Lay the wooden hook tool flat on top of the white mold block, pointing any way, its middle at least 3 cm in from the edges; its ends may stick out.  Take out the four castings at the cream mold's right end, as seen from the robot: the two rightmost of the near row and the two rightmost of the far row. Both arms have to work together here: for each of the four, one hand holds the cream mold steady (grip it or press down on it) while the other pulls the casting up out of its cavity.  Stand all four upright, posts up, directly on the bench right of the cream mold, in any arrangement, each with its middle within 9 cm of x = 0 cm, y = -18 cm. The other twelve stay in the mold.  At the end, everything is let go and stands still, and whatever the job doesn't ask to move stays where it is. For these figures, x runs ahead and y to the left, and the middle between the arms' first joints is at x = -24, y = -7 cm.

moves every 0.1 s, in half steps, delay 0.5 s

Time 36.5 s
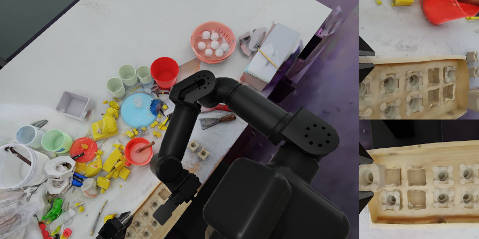C573 R508730250498600498427500568038e528657323 L453747223543577547574500432010e479679132

R531576538e554538518
R520590523
R516590503
R511580496
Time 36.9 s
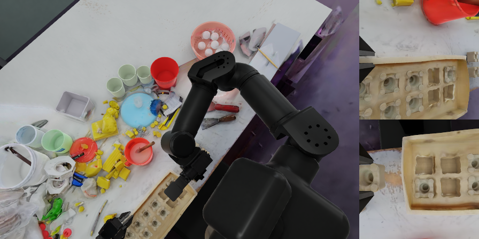C573 R517733270497600499426499568038e541659335 L453747223543577547574500432010e479679132

R507558495e498512493
R505544494e489494498
R499526502
R500518500
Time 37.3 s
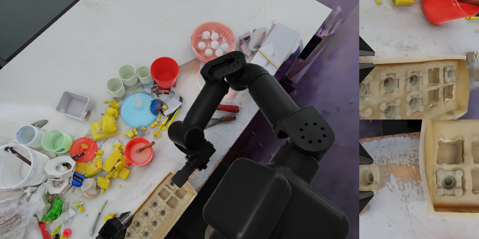C573 R520750276497600498426499568038e551666338 L453747223543577547574500432010e479679132

R498508499500500500514
R501502496500500500508e494494500
R501500496500500500505
hold
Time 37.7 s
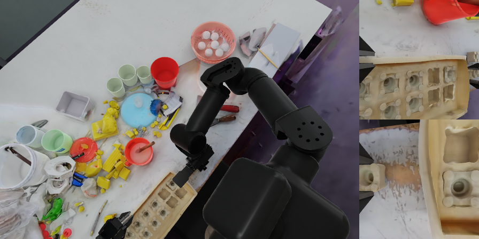C573 R521759276498600498427500568038e551670337 L453747223543577547574500432010e479679132

hold
hold
hold
hold
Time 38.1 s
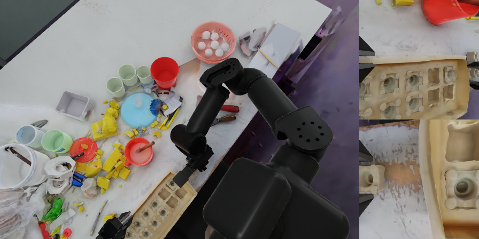C573 R521760276498600498427500568046e551670337 L453747223543577547574500432010e479679132

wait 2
R500478500
R500456500
R490426499
R484404497
R462410480e449426495
R444428464e430430476
R425458450
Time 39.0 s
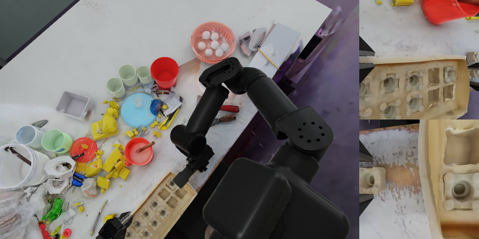C573 R521756274498600498427500568045e549667337 L453747223543577547574500432010e479679132

R411478438
R416496434
R425506442
R452530463
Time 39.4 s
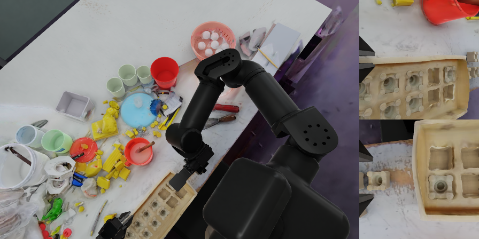C573 R516739269499600497427501568045e541657335 L453747223543577547574500432010e479679132

R473548479
R495552493
R503546497
R504534501
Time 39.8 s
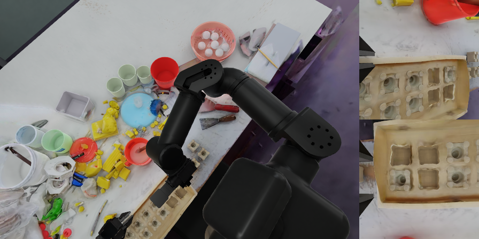C573 R500737257498600498427500568045e527654324 L453747223543577547574500432010e479679132

R504522501
R502510501
R502506501
R502504501
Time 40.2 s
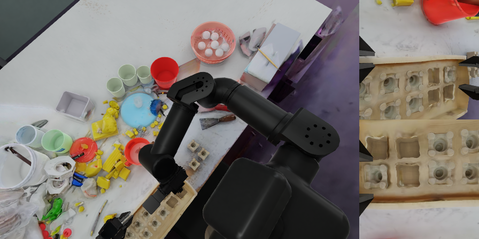C573 R496746254497600498427499568045e524658319 L453747223543577547574500432010e479679132

R502504501
hold
hold
hold
